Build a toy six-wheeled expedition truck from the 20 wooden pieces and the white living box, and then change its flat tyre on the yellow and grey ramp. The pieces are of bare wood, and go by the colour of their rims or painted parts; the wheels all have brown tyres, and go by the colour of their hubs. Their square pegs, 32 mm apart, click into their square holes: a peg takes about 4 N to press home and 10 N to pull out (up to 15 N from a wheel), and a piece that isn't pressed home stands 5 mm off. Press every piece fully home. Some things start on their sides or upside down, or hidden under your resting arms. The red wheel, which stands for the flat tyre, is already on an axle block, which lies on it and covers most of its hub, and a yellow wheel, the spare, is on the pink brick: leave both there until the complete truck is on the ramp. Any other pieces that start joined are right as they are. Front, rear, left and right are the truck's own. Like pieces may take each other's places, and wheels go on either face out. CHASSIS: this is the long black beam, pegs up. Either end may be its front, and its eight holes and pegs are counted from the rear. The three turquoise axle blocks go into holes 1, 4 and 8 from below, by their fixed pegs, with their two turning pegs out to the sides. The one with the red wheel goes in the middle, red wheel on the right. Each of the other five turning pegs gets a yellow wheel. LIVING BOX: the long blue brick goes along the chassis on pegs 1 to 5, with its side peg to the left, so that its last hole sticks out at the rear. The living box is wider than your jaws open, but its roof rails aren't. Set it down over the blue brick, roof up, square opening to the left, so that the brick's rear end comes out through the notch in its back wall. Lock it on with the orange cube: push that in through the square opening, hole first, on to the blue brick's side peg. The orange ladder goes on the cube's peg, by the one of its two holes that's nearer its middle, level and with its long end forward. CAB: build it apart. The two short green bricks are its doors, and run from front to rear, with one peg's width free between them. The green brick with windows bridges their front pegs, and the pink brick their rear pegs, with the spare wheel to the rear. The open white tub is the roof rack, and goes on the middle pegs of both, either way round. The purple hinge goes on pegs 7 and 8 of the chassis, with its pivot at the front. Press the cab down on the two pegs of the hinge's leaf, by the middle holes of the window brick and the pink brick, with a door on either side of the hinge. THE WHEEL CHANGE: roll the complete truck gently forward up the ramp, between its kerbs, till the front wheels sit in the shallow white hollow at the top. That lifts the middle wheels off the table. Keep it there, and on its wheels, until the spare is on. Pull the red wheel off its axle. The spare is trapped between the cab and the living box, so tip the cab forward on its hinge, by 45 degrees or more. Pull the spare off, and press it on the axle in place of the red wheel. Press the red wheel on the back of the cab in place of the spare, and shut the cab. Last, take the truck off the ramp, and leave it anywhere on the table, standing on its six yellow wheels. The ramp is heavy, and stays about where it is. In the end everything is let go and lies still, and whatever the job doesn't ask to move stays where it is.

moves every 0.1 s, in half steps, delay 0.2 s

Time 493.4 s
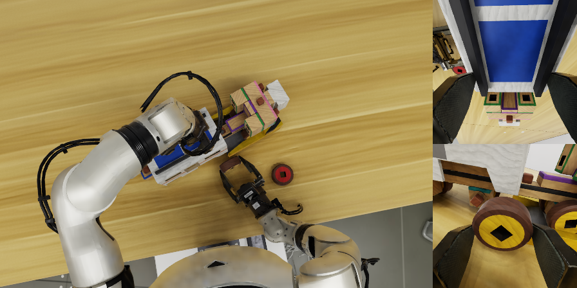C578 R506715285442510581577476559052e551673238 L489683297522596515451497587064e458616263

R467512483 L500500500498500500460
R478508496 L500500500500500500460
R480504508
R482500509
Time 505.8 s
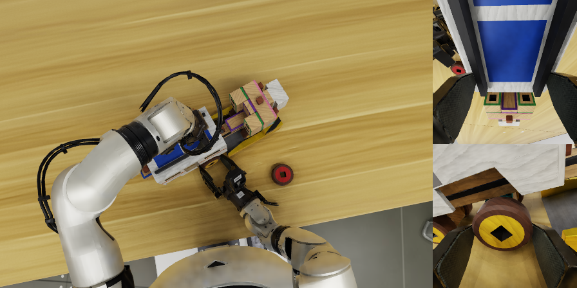C578 R495717288436513575576523561052e542675237 L489683297521596516451497587064e458616263

hold
R498498498
R495498495502498502490
R495496495
R500500500
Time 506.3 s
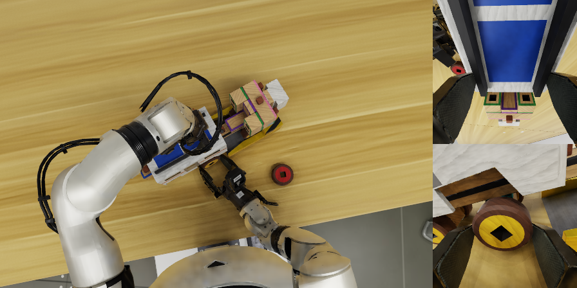C578 R495717288435512575576523561052e542675237 L489683297521596516451497587064e458616263

hold
hold
hold
hold
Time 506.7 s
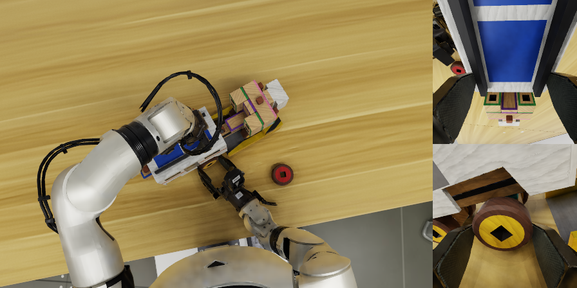C578 R494717288434512575575523562052e541675237 L489683297521596516451497587064e458616263

hold
R500500502
R497500504498500498490
R497500506
R491500502
R491502502
R491500504
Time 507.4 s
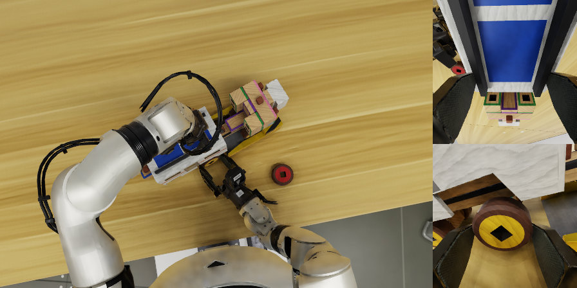C578 R495717289436513576576523561052e542675238 L489683297521596516451497587064e458616263

R491498506
R490498510
R492498511
R494496511
